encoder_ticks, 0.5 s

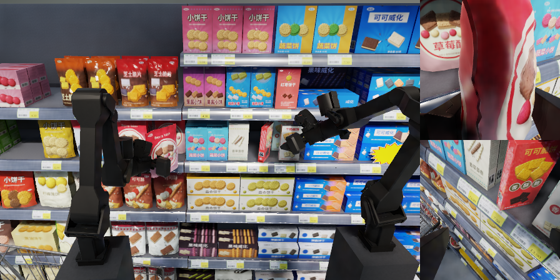R joints 10 74 39 -4 -23 -20, 342 -230 135, 64 51 -57, 64 -76 5, 86. L joints -8 111 22 77 25 4, 384 230 67, 81 -55 -19, -56 -83 2, 39. Camera -554 105 538, 92 -5 -39, -6 -100 0
2166,2888,2493,2006,1789,1820,86,1953,3316,2301,2926,2336,2091,39

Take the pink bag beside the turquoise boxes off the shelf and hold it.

2288,3005,2778,1671,1823,1699,86,1953,3316,2301,2926,2336,2091,29
